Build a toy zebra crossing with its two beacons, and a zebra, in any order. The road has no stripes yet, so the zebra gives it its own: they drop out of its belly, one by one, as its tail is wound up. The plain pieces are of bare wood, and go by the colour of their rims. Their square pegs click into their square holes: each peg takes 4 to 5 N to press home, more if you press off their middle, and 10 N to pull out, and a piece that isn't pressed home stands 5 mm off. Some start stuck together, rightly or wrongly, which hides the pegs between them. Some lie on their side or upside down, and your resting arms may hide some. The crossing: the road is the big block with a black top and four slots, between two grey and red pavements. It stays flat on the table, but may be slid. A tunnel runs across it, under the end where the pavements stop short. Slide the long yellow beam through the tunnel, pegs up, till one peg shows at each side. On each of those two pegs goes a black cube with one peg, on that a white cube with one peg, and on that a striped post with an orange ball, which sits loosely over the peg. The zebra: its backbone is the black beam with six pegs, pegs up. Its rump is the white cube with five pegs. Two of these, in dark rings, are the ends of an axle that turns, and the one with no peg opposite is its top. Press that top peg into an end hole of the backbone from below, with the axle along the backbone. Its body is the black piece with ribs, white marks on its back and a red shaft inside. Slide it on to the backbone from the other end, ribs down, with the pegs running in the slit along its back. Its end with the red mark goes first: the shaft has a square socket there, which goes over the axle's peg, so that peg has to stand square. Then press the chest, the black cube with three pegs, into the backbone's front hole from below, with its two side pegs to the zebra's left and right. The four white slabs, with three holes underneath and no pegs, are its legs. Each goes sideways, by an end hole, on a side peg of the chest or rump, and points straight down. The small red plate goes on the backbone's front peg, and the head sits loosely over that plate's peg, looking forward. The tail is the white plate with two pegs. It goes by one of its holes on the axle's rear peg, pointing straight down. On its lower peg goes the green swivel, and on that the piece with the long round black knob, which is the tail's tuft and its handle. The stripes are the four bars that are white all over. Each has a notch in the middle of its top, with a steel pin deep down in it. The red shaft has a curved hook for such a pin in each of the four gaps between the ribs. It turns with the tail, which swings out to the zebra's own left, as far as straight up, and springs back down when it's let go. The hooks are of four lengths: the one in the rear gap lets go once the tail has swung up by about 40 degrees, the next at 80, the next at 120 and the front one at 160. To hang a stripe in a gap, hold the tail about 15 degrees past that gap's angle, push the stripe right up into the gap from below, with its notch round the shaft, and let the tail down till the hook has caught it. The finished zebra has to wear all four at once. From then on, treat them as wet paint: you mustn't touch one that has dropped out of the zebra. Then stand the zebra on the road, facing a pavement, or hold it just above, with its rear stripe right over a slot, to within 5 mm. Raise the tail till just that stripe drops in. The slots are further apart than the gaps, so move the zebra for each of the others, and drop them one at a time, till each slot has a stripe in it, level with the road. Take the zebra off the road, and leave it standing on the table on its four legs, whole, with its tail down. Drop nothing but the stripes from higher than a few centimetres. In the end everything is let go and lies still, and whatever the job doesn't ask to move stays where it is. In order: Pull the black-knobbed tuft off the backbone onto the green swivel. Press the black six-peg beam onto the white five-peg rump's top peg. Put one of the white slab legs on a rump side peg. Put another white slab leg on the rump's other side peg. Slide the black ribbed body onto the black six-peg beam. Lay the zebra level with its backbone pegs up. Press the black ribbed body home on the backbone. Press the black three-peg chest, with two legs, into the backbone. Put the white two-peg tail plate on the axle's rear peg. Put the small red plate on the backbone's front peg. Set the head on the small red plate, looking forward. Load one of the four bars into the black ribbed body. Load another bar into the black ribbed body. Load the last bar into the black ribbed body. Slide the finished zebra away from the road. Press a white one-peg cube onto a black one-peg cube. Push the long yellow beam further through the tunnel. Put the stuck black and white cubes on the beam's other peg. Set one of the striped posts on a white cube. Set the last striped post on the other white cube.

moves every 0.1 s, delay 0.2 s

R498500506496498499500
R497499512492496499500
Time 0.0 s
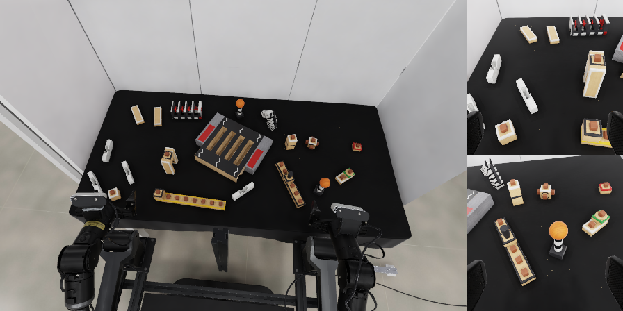C561 R576687313508550586599504489101 L419685317496549587600504503101

R492500528482491497491
R488500542476486496491
R482508555472482495471
R478516562470480495475
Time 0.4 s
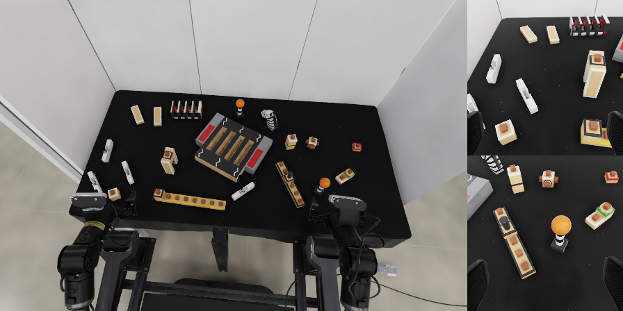C561 R575688319503566575600501495093 L419685317496549587600504503101

R473530564469481494466
R473541563470481493477
R470551555472481493489
R470556548474482494500
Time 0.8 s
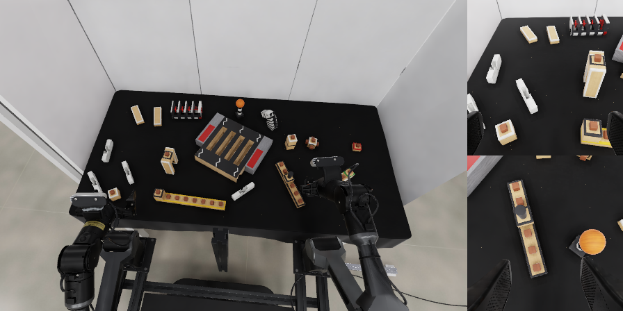C561 R567697339494589544598499517048 L419685317496549587600504503101

R475547534481487496500
R481536523487490497500
R489518513494494499500
R494507508498497500500
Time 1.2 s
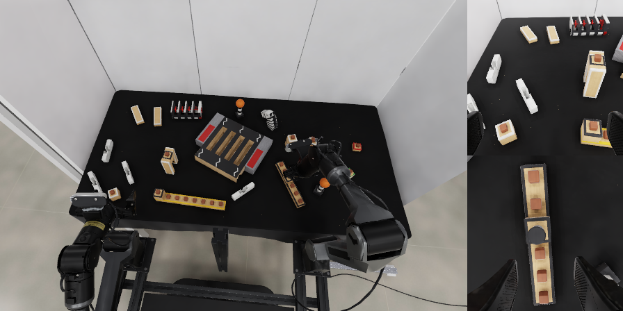C561 R559714351494598517594500533047 L419685317496549587600504503101

R497501505
R498500504
R498500503
R498500503
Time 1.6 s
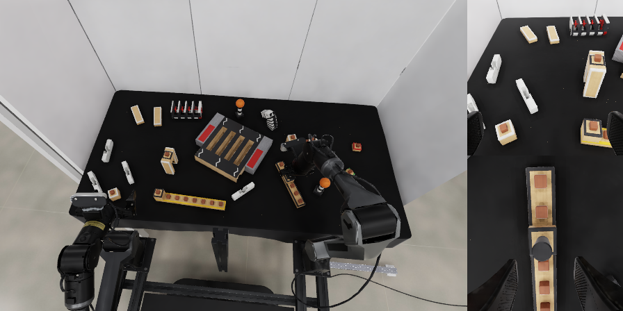C561 R558716352494599515594500535047 L419685317496549587600504503101

R498500502
R499500501
R499500501
hold
hold
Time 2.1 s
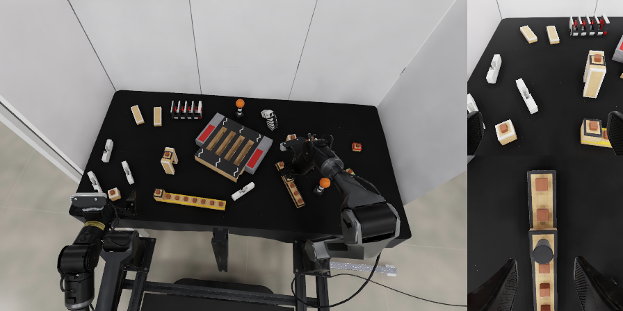C561 R558716353494599515593500536047 L419685317496549587600504503101

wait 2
R499508501
R497516503
R497523503
R498527501
R500522500
R500515499
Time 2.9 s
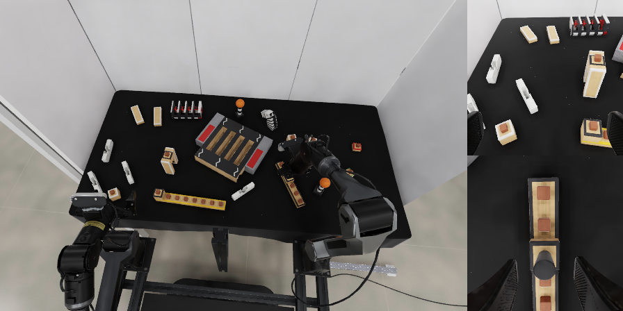C561 R557721355494599516593500536047 L419685317496549587600504503101

R501509498
R501506497
R501505496
R501504495
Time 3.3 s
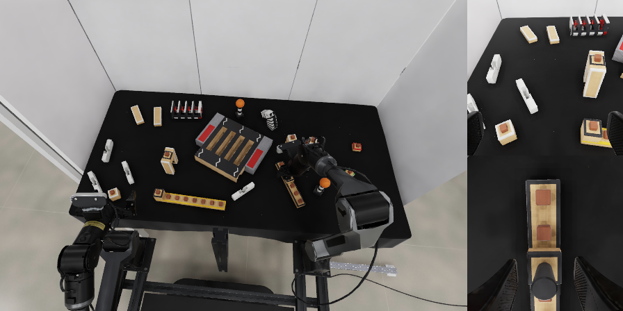C561 R556725355494598516593500536047 L419685317496549587600504503101

R501504495499500500460
R501503495499501500460
R501502496499500500467
R501501498500500500484
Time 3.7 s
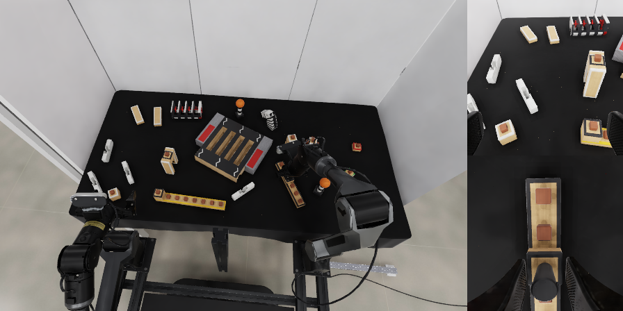C561 R557725355494599516593500536016 L419685317496549587600504503101

R501501498500500500484
R501501498500500500484
hold
hold
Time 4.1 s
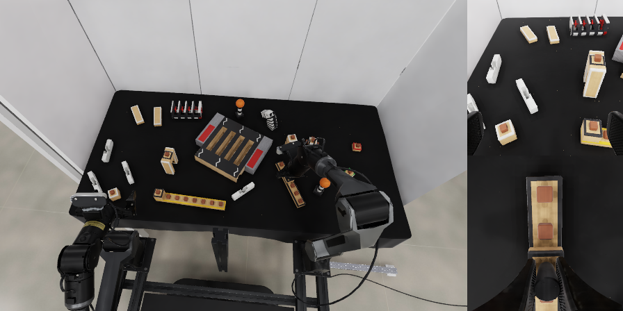C561 R557725355493598516593500536016 L419685317496549587600504503101

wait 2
R500496499
R500491499
R491480499499503504490 L502500501500500498500
R483469500500507508490 L503500502499500497500
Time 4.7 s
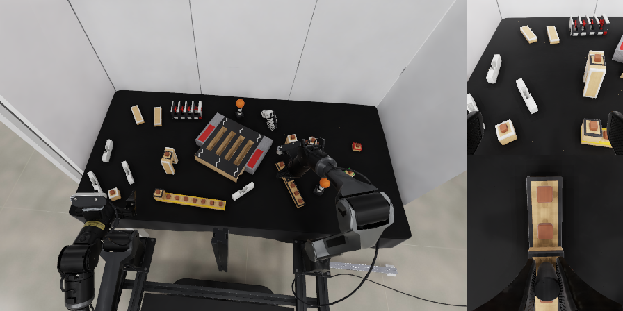C561 R557725354493598516593500536016 L419685317496549587600504503101

R460461502500515518490 L513498506497501487500
R441458502500521526490 L523497511495502477500
R426459499497527533490 L535495516491501465500
R420459495494529537490 L543492519489501457500
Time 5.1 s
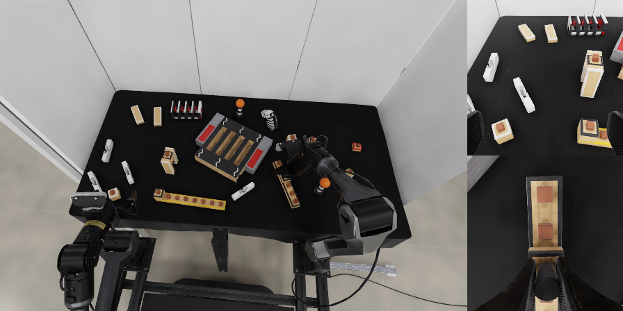C561 R547717353481597515596515525016 L421685318501552586600495502101

R421458493490530538490 L547489520487498453487
R423456493488530539490 L547487520484497452487
R429455493484530538490 L546487519481495453482
R434454492482529537490 L546487518479493454488
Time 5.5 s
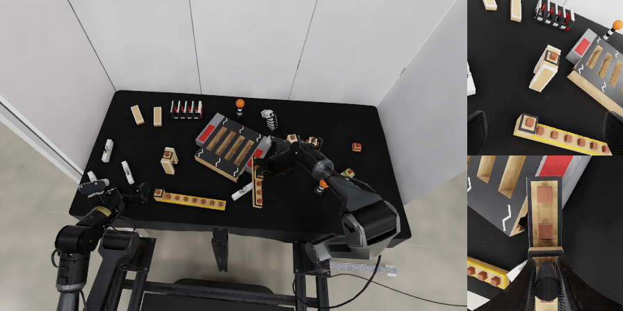C561 R522707348451586515586551490016 L435684323527558577587451507089

R442455491478528535490 L544488518476491456483
R447456490475528534490 L544487517474491458489
R454457489472527532490 L543488517472490460489
R458457489471525531490 L542489518470488461494
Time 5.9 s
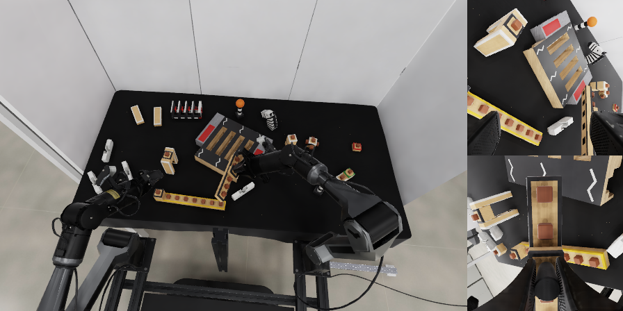C561 R502696344427566516553570453016 L449681328550559564555422530068

R467461491474521527490 L540491518468487463500
R474465493477518523490 L539491518467486464500
R484474497485512515490 L534493516470487469500
R491481499492507510490 L530494515473489474500
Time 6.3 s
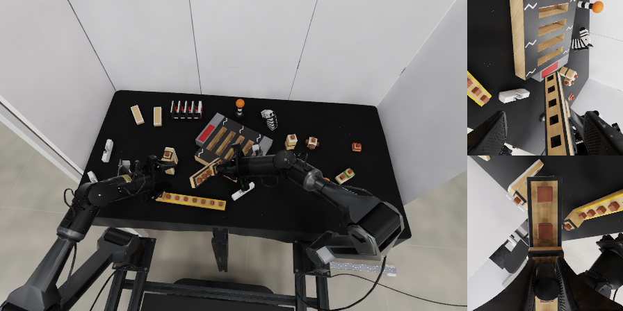C561 R491686340415549519518561423016 L462680332565556550516424563063

R496486501497503505490 L520495512481492483500
R497488501500501504490 L512496509489495490500
R498489501 L506497506495497495500
R498489501 L504498505498498497500
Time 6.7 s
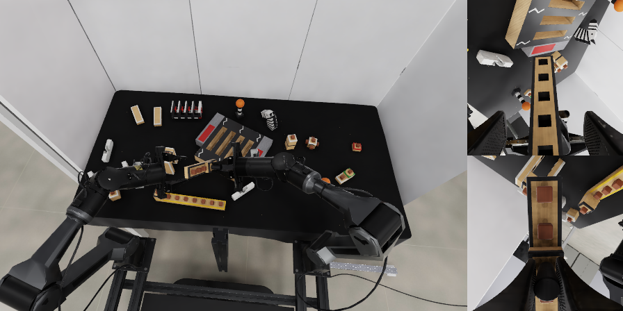C561 R489684340413545521509556417016 L469679335573553544495441580063

R498490501 L503498504
R498490500 L502498504
R498491500 L502498504
R498492501 L502499504
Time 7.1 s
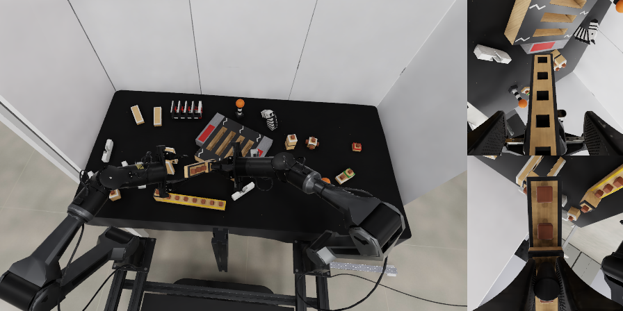C561 R489684340413544521508556417016 L470678335573553544494442581063

R498494501 L501499503
R499496500 L501499502
R499498499
hold
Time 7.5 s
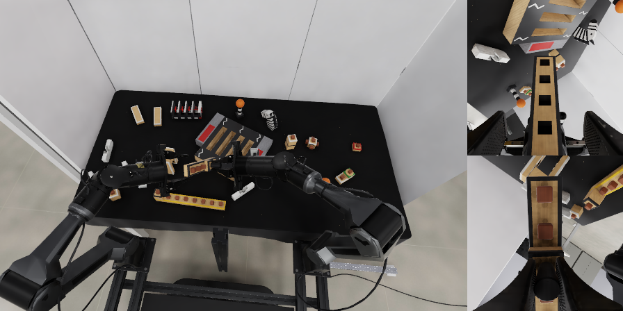C561 R488682341412543522507557418016 L470678336573552544493442581063

hold
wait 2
L502502501
L504504502500501499500
L509508506500502498500
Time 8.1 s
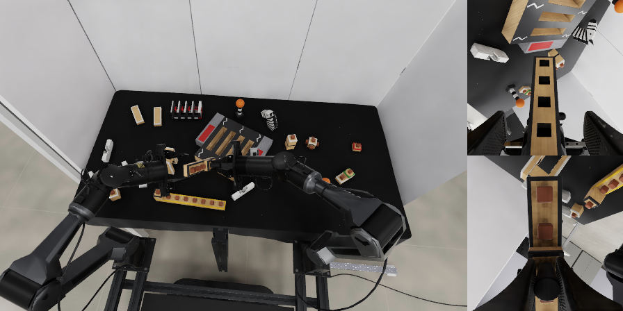C561 R488682341412543522508557418016 L470678336573552544493442581063

L513512508
L516516509
L517517510
L515516509
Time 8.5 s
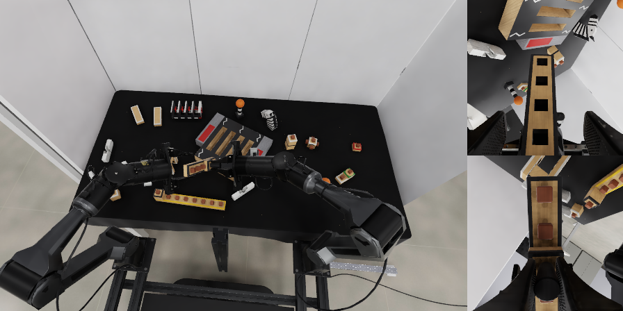C561 R488682341412543522508557418016 L474680339575550543492443582063

L513514508
L509511505
L506509503
L503507501
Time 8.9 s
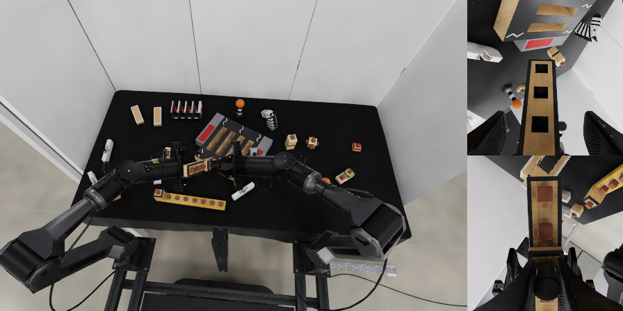C561 R488682341412543522508557418016 L479684342575550543492443582063

L501505499
L500505498
L499505498
L499505498500501501460
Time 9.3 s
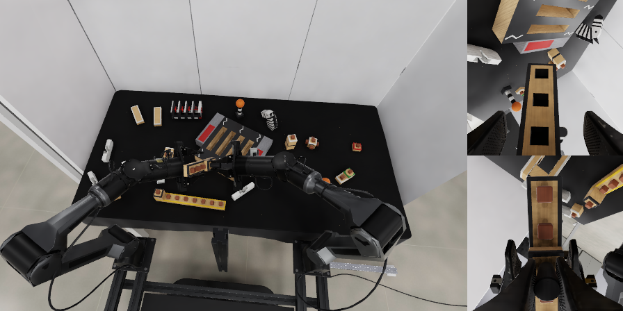C561 R488682341412543522508557418016 L481685343575550543492443582063

L499505498500501501460
L499504498500501501460
L499502500500501500469
L499502500500501500470
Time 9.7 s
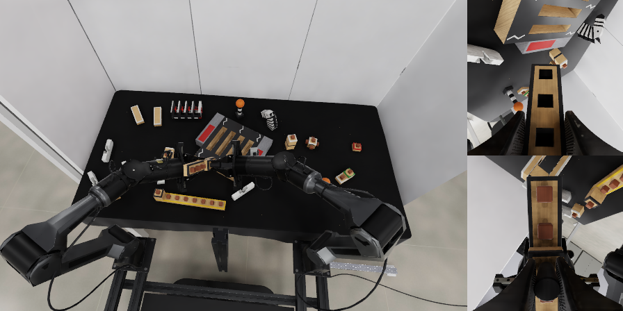C561 R488681341412543522507557418016 L481685342575551542493443582031

L499502499500501500470
hold
hold
hold
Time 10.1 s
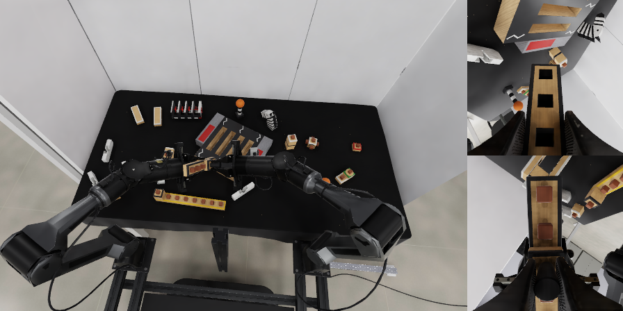C561 R488681341412543522507557418016 L481686342576550542493443582031

hold
R501500501
L499502500499499501490
R502498502 L497504502
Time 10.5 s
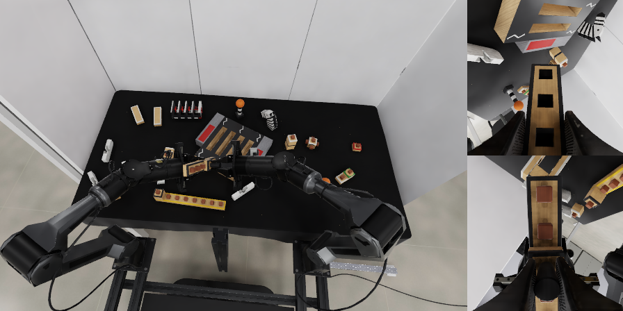C561 R488681341412543522507557418016 L481686342576550542493443582031

R503497502501501500490 L496505503499498502490
R504496503 L494506504500497502490
R504495505 L492508506500496503490
R505494506502502501490 L491509507500496503490
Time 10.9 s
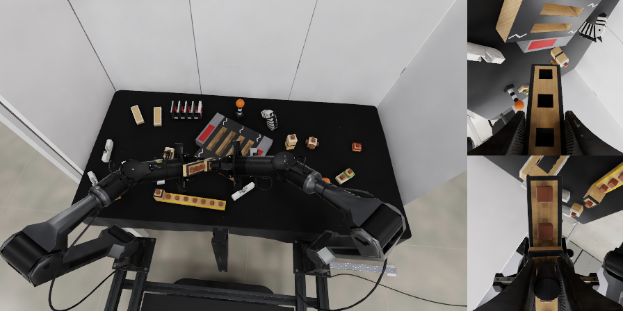C561 R488682340412543521507556418016 L481686342576550541493444583031

R506492507503503501490 L490510509500495503490
R507492508503503501490 L489511510500495504490
R507491509503502501490 L488512511500495504490
R508491509503501502490 L488511511501496503490
R508491510503501503490 L488510512502496503490
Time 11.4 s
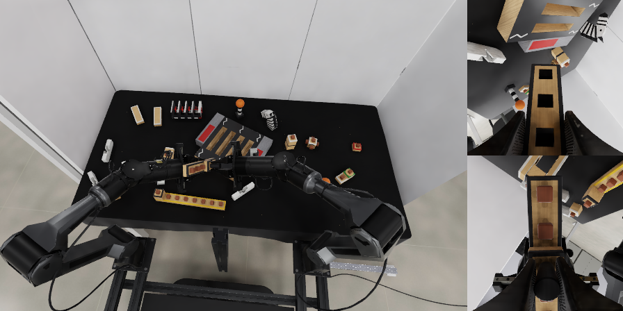C561 R488682340412543521508556417016 L481686342576551540493444583031

R508491511504502504490 L488511512501495501490
R504493505503502505490 L496505505500497498490
R503498503503504503490 L499497503499495497490
R504502502502506500490 L500495503499493497490
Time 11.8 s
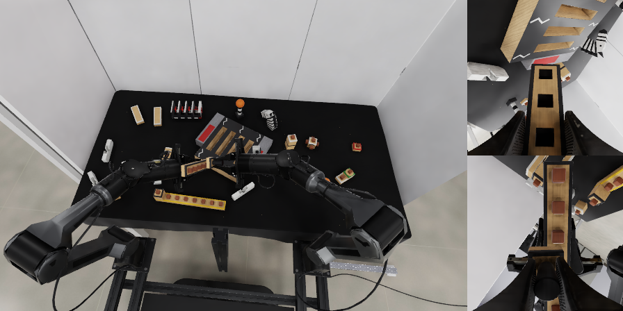C561 R490678342410539522505558419016 L477692344573554543493444583031

R504503503502507497490 L498494503499492500490
R503503503501507494490 L498493503501494502490
R503503504500504493490 L498491503502497504490
R503502506500502493490 L499488505504499504490
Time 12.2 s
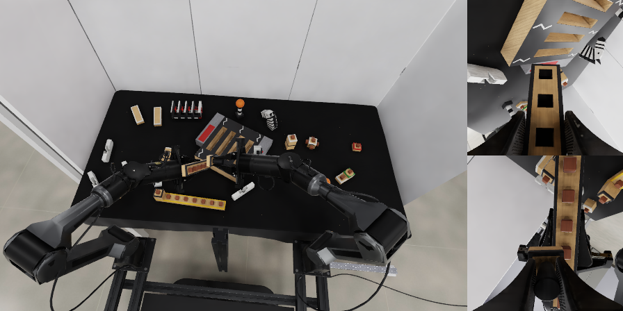C561 R490678342412538527501559420016 L476694344569557545489447584031

R502500507500499495490 L500485506505502501490
R502501506500496497490 L502486506505503499490
R502504505500496500490 L504488505504504497490
R502506506500496502490 L505490504503504494490
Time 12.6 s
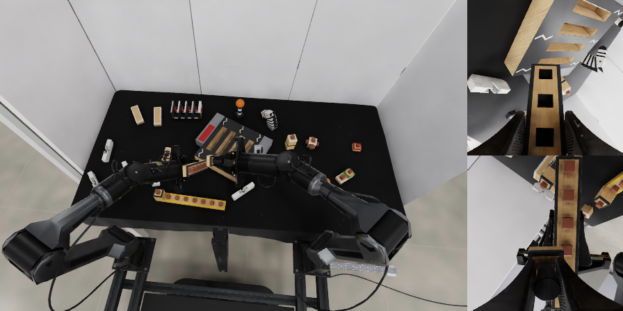C561 R490677342413542526504559419016 L475694345567559545493444583031

R502506506501499503490 L505491504501501493490
R503507505501502504490 L505493502500499492490
R503508504500504502490 L503495500499497494490
R504507504501505500490 L502496500499497497490
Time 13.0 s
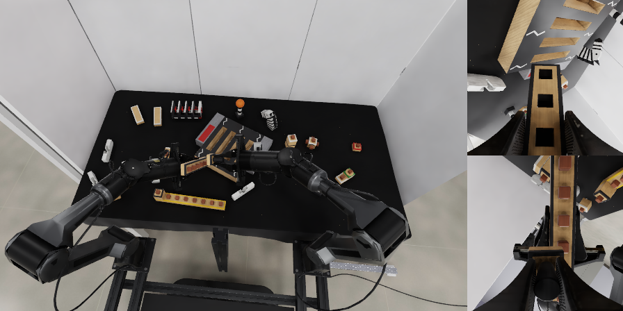C561 R490676342410538523505560420016 L475692346570555545492443582031

R504504505501505497490 L500494501500497499490
R503503505501504496490 L500493502501497501490
R503504504500503496490 L500492503
R502502504501502497490 L501490503
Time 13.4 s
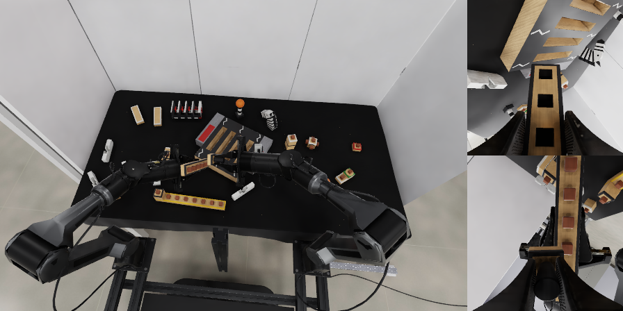C561 R491677343411538526502559419016 L475694346569557544491446583031

R502501504502502498490 L501488504503499498490
R502501504 L502487504503499498490
R502501504 L502487504503499498490
R501501504 L502488503502499498490
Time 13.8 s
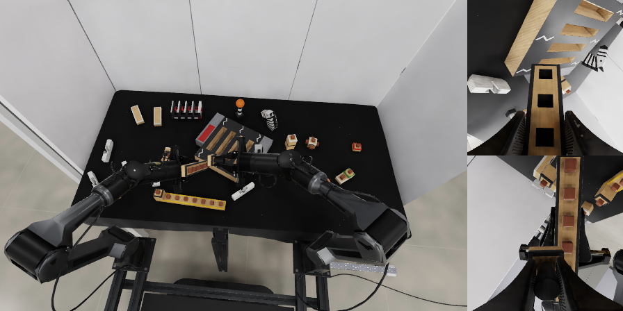C561 R491678343412540525503559419016 L475695345568558544491446584031

R501501502 L501492502
L501496501
hold
hold
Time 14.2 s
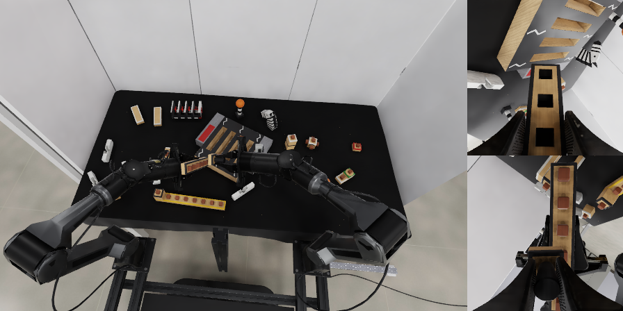C561 R491678344413540527502560420016 L475692346569556546490445583031

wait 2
R510502500501499497490 L497501500
R519504499503498494490 L495502500
R540515505507496485490 L496502500
R557526509509493477490 L498502498
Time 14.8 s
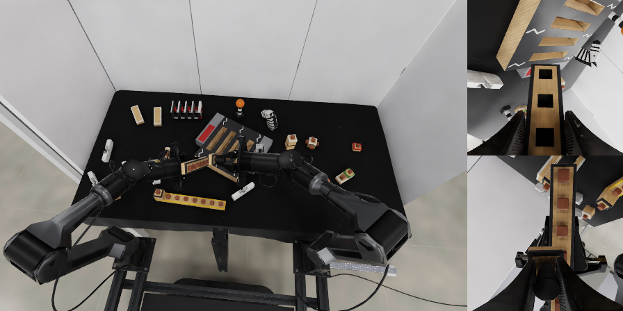C561 R493677344413541528504561421016 L474692347568556547490444582031

R570540516509493469490 L500503497
R575547521507493465490 L500503497
R578546524504494464490 L500503497
R580543526502495464490 L500503497
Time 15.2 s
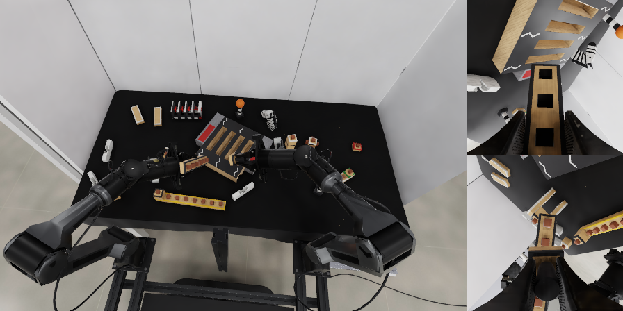C561 R514686349427561529526565429016 L474691348568556548489443581031

R583540524498498466490 L501503496
R586537522495499468490 L501503497
R589532518493501470490 L500503498
R590528515492502471490
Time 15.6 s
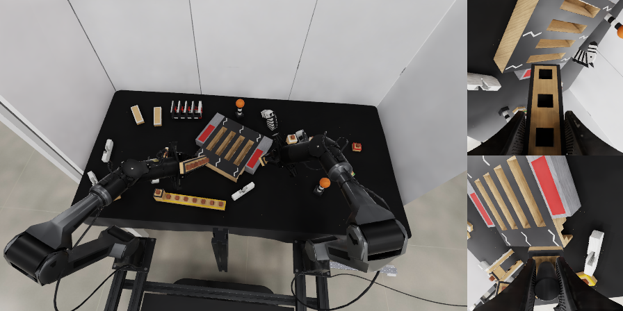C561 R540698358454584528550551430016 L474692347568556547490444582031

R591524510490503473490
R593521507489504474490
R594519502488506476490
R594517499488507478490
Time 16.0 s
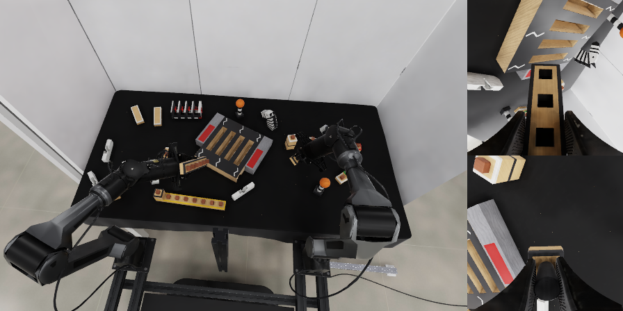C561 R569705363482596522559529425016 L474692347569556546490444582031

R593516495489507481490
R592515493490507483490
R577517492491505488490
R563519492493504491490
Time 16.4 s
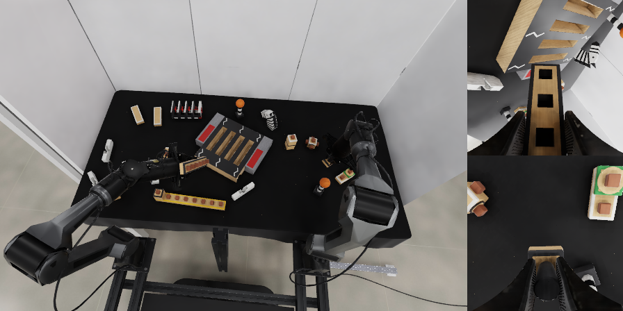C561 R599709363506599513556508418016 L474692347569556546490444582031

R539519495495502495490
R522517497498500497490
R510512499
R506509498
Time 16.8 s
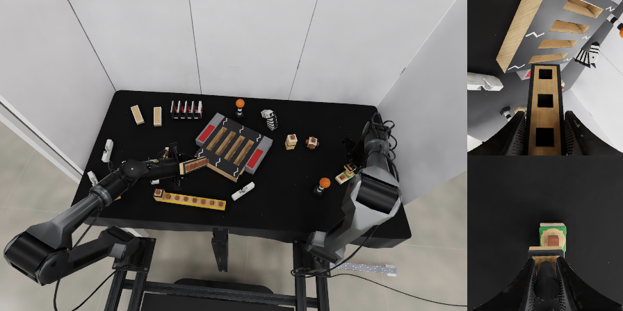C561 R614714362513599508554499416016 L474692347569556546490444582031

R504508496
R503508495
R502508494497500501490
R502508495497500501490
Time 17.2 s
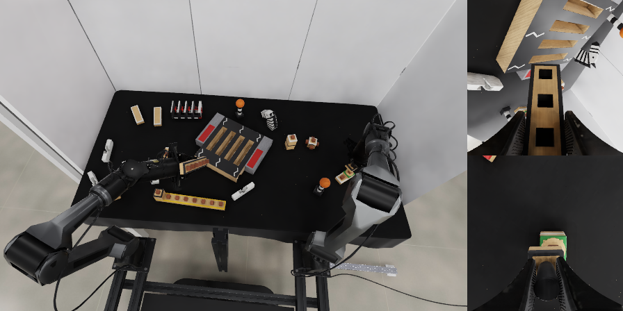C561 R614714363514599509554500416016 L474692347569556546490444582031

R502506495
R501503497
R501501498
hold
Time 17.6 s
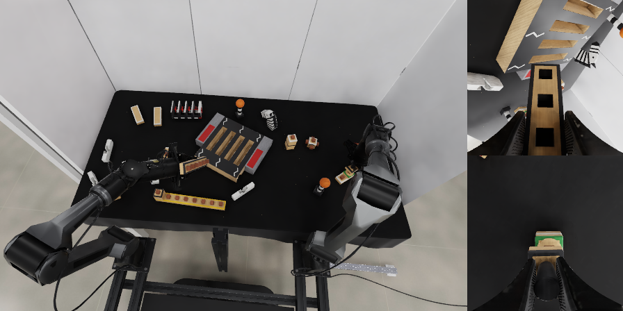C561 R615716361513599507554499416016 L474692347569556546490444582031

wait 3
R500501500
R501503500
R502504500
R503504500
R502502501
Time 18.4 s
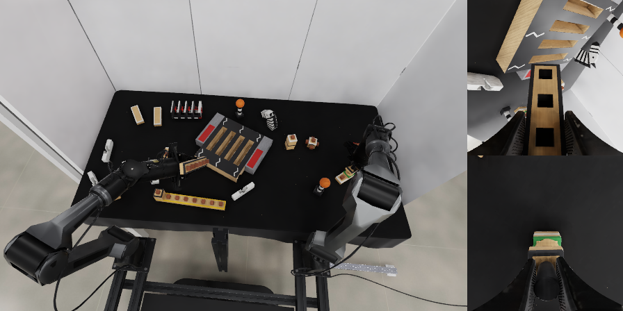C561 R615717361513599506554498416016 L474692347569556546490444582031

hold
hold
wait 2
R501501501
R501502500
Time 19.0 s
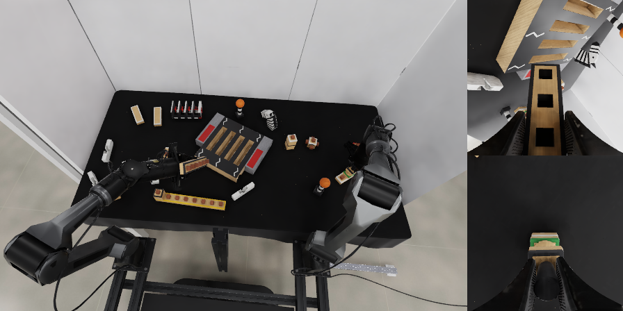C561 R616717361513599506554498416016 L474692347569556546490444582031

R500502500
R500503500
R500503500
R500503500
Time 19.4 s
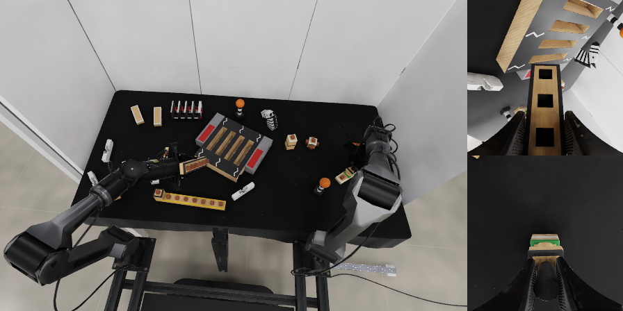C561 R616718361513599507554498416016 L474692347569556546490444582031

R500503500
R500502500
hold
hold
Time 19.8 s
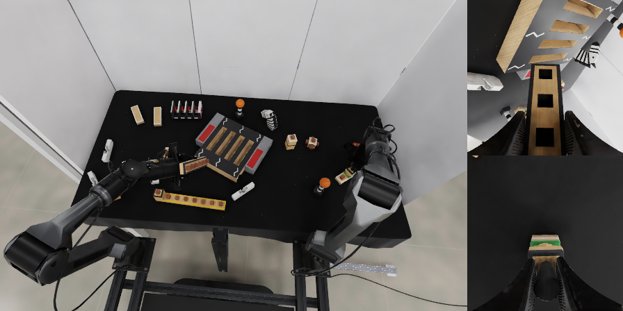C561 R616719361513599507554499416016 L474692347569556546490444582031

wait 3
R500502499
R500504499
R499507497498501501490
R498509496497501501490
R497512495497501502490
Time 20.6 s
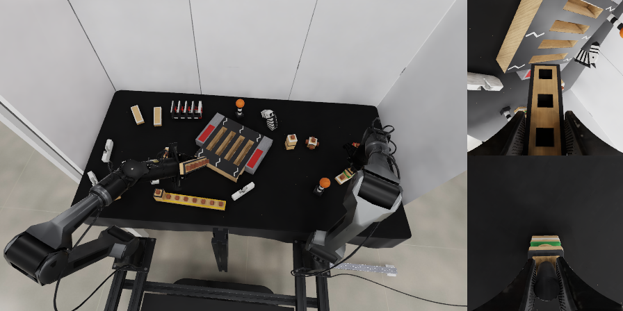C561 R616720361513599507555498416016 L474692347569556546490444582031

R497515494496500502490
R496516493497500502490
R496516493497500502490
R496514493497501500490
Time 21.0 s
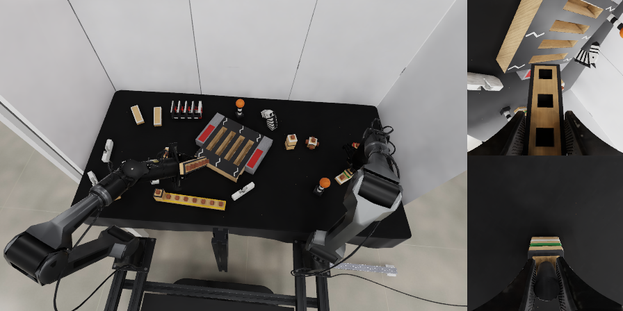C561 R616721361513599506555498416016 L474692347569556546490444582031

R496514493496501499490
R496514493494501500490
R497513494492501502490
R497513493492500504490
